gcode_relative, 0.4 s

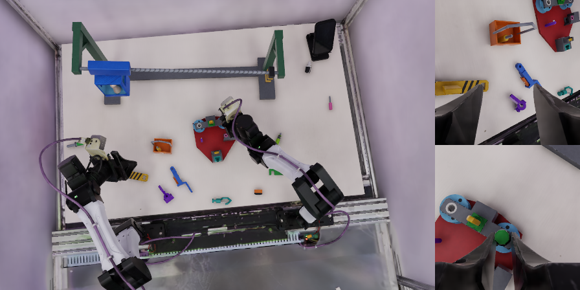R 381 -49 87, 71 49 -51, 55 -83 -2, 19. L 240 292 184, 62 -50 -61, -20 -85 49, 57. Camera 40 21 1391, 19 -3 -98, -10 -99 1

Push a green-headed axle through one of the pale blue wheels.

T1 G91 G1 X-0.5 Y0.3 Z-3.6 A-0.1 B0.1 C0.0 S0.0
T2 G91 G1 X0.4 Y0.4 Z0.8 A0.1 B-0.1 C0.0 S56.9
